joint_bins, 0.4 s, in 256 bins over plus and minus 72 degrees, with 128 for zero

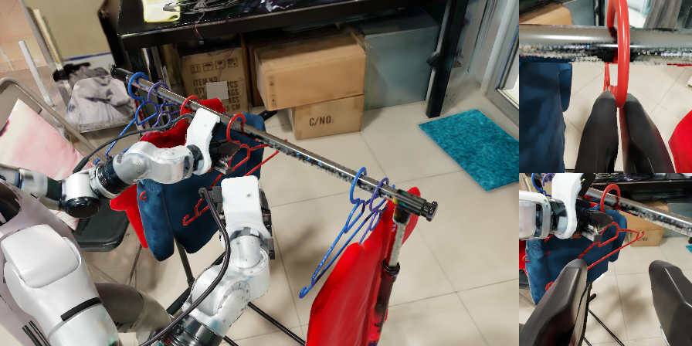R joints 12 -60 -25 -20 61 28 43, 283 -196 228, 71 67 -22, 69 -72 0, 42. L joints -51 -7 -27 16 -40 42 59, 421 -38 169, 93 1 -36, 1 -100 -1, 5. Camera -54 -559 735, 53 51 -68, 64 -77 -7

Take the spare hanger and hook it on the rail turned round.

128 128 128 128 128 128 128 142 130 128 126 133 130 122 124 0
